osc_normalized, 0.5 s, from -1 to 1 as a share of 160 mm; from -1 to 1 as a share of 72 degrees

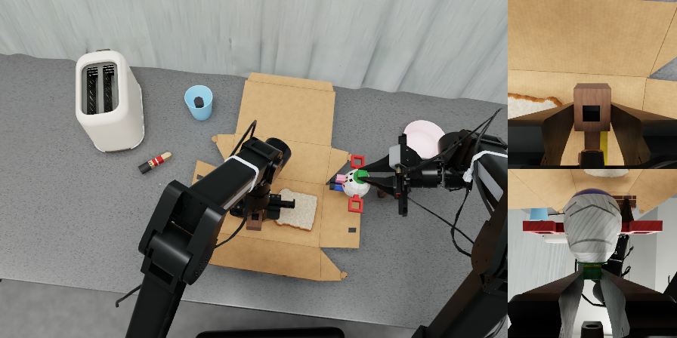R 365 -191 215, 15 92 -36, -99 16 -1, 18. L 314 37 74, -19 2 -98, 11 99 0, 36. Camera 60 52 956, 40 -2 -92, -2 -100 1

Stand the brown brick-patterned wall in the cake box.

[0.000, 0.000, 0.000, 0.000, 0.000, 0.000, 1.00, -0.009, -0.053, -0.207, -0.002, 0.000, -0.020, 1.00]
